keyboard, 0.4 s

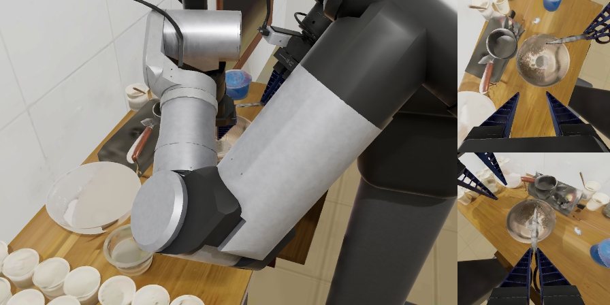R 81 524 786, -65 71 -29, -33 8 94, 15. L -50 508 642, -1 90 44, 100 -1 5, 61. Camera 636, 0 65 76, 100 0 0

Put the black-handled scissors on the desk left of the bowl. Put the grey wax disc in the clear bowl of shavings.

R> a19 f4 s56 i2 q4 l1 x15 L> a32 r16 s48 i1 q2 x1
